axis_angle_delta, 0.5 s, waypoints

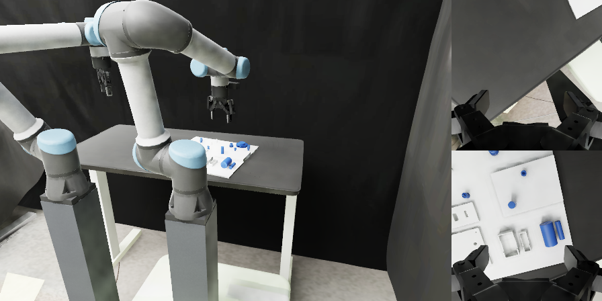R 418 -248 209, 2 -1 -100, -45 -90 0, 85. L 330 253 326, 2 1 -100, -67 -74 -3, 85. Camera -807 -576 585, 90 22 -38, 24 -97 -1

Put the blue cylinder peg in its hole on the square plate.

right position: 5.4 0.9 -12.3; rotation: 0.02 0.07 1.00 15.0
left position: 0.0 0.0 0.0
